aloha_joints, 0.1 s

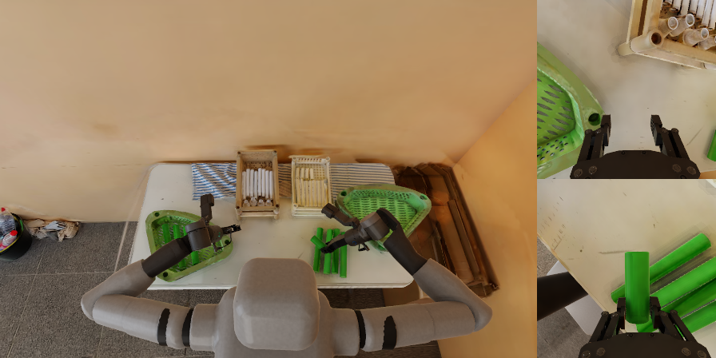R joints 41 74 -52 -120 72 68 19, 310 -199 114, 6 43 -90, 70 -66 -27, 28. L joints -25 62 37 -132 -137 17 70, 362 155 130, 41 -27 -87, 18 -91 37, 47. Camera -87 22 1259, 52 0 -86, 1 -100 1
[-0.429, 1.091, 0.650, -2.304, -2.394, 0.300, 1.226, 0.65, 0.719, 1.298, -0.902, -2.094, 1.254, 1.179, 0.332, 0.38]

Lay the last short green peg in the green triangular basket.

[-0.454, 0.967, 0.688, -2.276, -2.347, 0.273, 1.207, 0.66, 0.832, 1.145, -1.032, -2.077, 2.002, 1.098, -0.406, 0.07]
